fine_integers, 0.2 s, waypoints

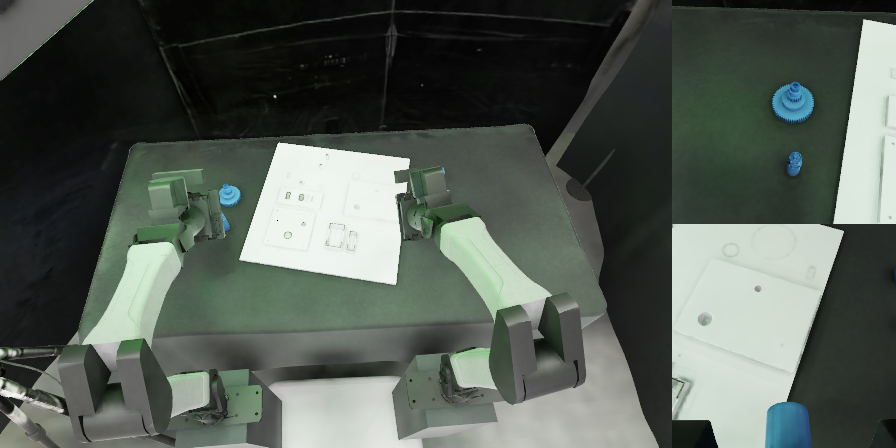R 320 -199 97, 60 6 -80, 10 -99 0, 29. L 352 260 125, 72 1 -69, 2 -100 0, 61. Camera -117 -12 889, 51 -2 -86, -7 -100 -2
32034,-19876,9690,-29431,-1462,-9806,2948,35189,25959,12536,-28872,-253,-12271,6064

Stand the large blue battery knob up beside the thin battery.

30704,-22108,9236,-29900,-4132,-6369,2308,34405,25985,12808,-28974,-23,-12143,6046
